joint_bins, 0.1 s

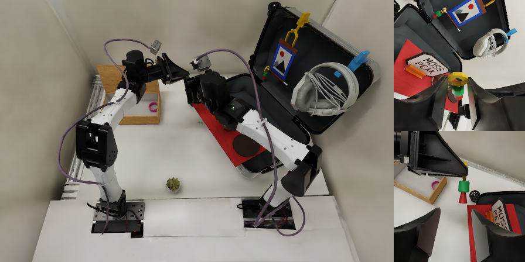R joints 45 90 91 -19 20 6, 370 -2 350, 87 40 -28, 42 -91 1, 48. L joints -14 108 93 10 51 -59, 452 31 340, 42 -91 -5, -39 -23 89, 28. Camera -180 5 950, 52 -2 -86, -2 -100 2

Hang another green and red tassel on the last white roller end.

128 127 128 128 129 129 144 128 128 128 129 128 128 0
